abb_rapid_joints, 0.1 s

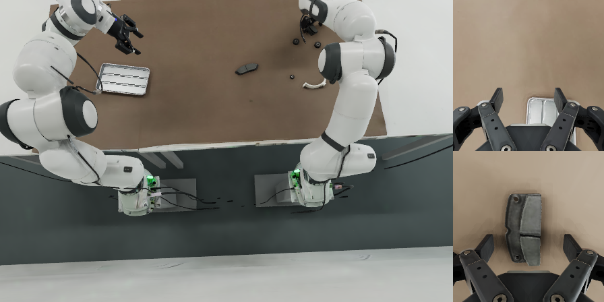R joints -4 39 -2 -86 2 125 -29, 710 -476 6, 0 0 -100, 38 -92 0, 88. L joints -8 -1 7 -118 -32 109 111, 526 316 198, -6 -50 -87, -99 11 0, 76. Camera -177 -17 1162, 24 0 -97, -5 -100 -1
T_ROB_R: MoveAbsJ [-4.5,38.7,-2.5,-85.8,1.8,125.1,-28.8], vmax, fine, tool0;
T_ROB_R: g_MoveTo 87.7;
T_ROB_L: MoveAbsJ [-8.3,-1.3,7.3,-117.8,-31.5,108.5,111.0], vmax, fine, tool0;
T_ROB_L: g_MoveTo 75.9;

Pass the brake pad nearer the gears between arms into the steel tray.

T_ROB_R: MoveAbsJ [-4.4,37.8,-2.5,-86.5,1.7,124.5,-28.8], vmax, fine, tool0;
T_ROB_R: g_MoveTo 87.6;
T_ROB_L: g_MoveTo 76.5;
